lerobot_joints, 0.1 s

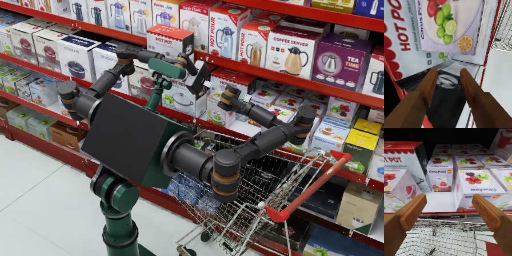R joints 41 76 13 -107 33 94 79, 696 -140 228, 87 9 -48, 10 -100 0, 56. L joints -56 81 3 -87 -71 82 5, 742 152 202, 57 -1 -82, -82 -9 -57, 27. Base. Head 0 30. Camera -732 -981 1237, 64 53 -56, 64 -77 0
{"right_j1.pos": 40.8, "right_j2.pos": 76.3, "right_j3.pos": 12.8, "right_j4.pos": -107.2, "right_j5.pos": 32.7, "right_j6.pos": 94.4, "right_j7.pos": 78.8, "right_grip.pos": 77, "left_j1.pos": -55.6, "left_j2.pos": 81.3, "left_j3.pos": 3.5, "left_j4.pos": -86.9, "left_j5.pos": -71.0, "left_j6.pos": 82.2, "left_j7.pos": 4.9, "left_grip.pos": 37, "forward.pos": 0.0, "left.pos": 0.0, "turn_left.pos": 0.0, "pan.pos": 0.0, "tilt.pos": 29.9}

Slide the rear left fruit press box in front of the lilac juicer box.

{"right_j1.pos": 40.8, "right_j2.pos": 76.3, "right_j3.pos": 12.8, "right_j4.pos": -107.2, "right_j5.pos": 32.7, "right_j6.pos": 94.4, "right_j7.pos": 78.8, "right_grip.pos": 78, "left_j1.pos": -54.7, "left_j2.pos": 81.5, "left_j3.pos": 4.2, "left_j4.pos": -85.7, "left_j5.pos": -70.4, "left_j6.pos": 81.0, "left_j7.pos": 5.4, "left_grip.pos": 35, "forward.pos": 0.0, "left.pos": 0.0, "turn_left.pos": 0.0, "pan.pos": 0.0, "tilt.pos": 29.9}
